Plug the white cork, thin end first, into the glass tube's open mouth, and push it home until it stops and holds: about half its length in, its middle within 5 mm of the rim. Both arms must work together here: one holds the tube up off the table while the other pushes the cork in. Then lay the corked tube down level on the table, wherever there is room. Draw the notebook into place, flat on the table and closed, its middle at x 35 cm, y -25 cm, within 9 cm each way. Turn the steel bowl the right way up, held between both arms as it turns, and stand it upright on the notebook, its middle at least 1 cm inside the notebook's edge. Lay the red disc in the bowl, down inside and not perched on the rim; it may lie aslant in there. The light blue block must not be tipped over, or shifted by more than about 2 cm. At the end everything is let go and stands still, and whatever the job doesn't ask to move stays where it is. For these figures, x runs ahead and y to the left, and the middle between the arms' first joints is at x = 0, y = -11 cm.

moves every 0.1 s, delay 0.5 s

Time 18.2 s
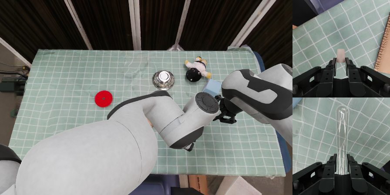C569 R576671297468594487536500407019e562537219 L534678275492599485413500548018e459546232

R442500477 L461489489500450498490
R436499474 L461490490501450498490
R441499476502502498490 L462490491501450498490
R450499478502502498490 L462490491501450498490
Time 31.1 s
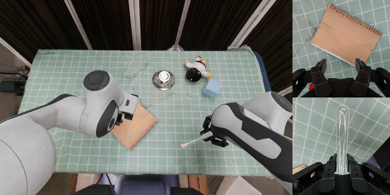C569 R566673273469594486538499407019e564533198 L473673302506600500469502405062e439536218

R517549500497502497490 L503523504501508500500
R513540504498501497490 L503515504501505499500
R511533509499501497490 L503513504501503499500
R510524511499501497490 L502507504502503499500
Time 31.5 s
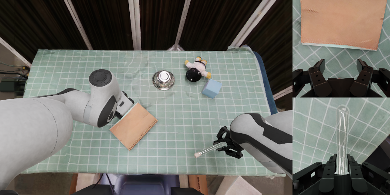C569 R580681265467594489538503407019e566534201 L466689309500600499437499422065e442542233

R510517511499502497490 L502504503502503499500
R509512510500502498490 L502500503502503499500
R509510510501503498490 L502498502501503499500
R508509509501503498490 L501497502
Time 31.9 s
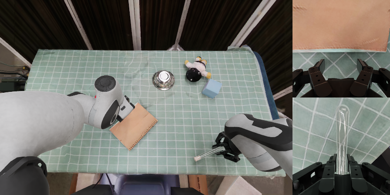C569 R582692261467594488538501407019e565536215 L466698309499600498432498426065e445547241

R508509508500503498490 L501497502
R508509508500502498490 L501497502
R508509508500502498490 L501497502
R508509508500502498490 L501497501
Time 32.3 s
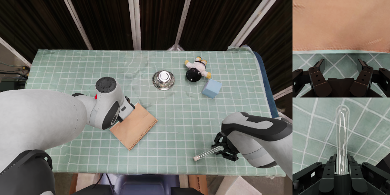C569 R583695262468594487538500408019e565538220 L466700309499600499432499427065e445548243

R508509508500502498490 L501498501
R508509508500502498490 L501498500
R507509506
R506508503
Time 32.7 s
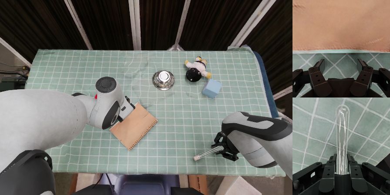C569 R583695262468594487538500408019e565538220 L467700309499600499432499427065e445548243

R503506501
R502503501
hold
hold
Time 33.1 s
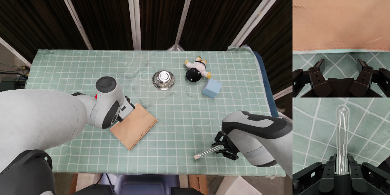C569 R584696264468594488537501407019e565538221 L467700310499600499431499428065e445548243

hold
hold
hold
hold
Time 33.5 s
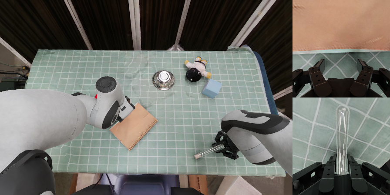C569 R585697264469594487537499407019e565539224 L467700310499600499430499428065e445548243

hold
hold
hold
hold
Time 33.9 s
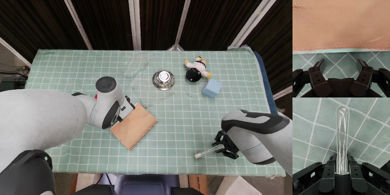C569 R585697264469594487537499407019e565539224 L467699310500600500430499429065e445548243

hold
R499500499500500500514 L505500494
R499500499500500500507 L510501488
R499500499500500500517 L517499480500493500500
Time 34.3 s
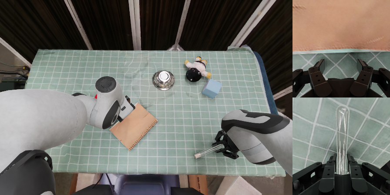C569 R585697264469594487536500407019e565539224 L467699310500600500430500428065e445548243

R499500499500501500511 L521496472500486500500
R499500499500500500514 L526495467500479501500
R499500499500500500506 L529494464501476501500
R499489499500500500506 L531495464501475501500
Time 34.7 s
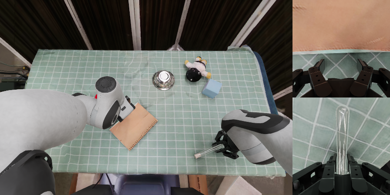C569 R585697264469594488536500407022e565539224 L467699310500600500430500429065e445548243

R499479500 L530496465501475501500
R495465513499501502500 L530497468501474502500
R489453525498503505500 L530498471501474502500
R479456550497506509494 L533500478501480501500
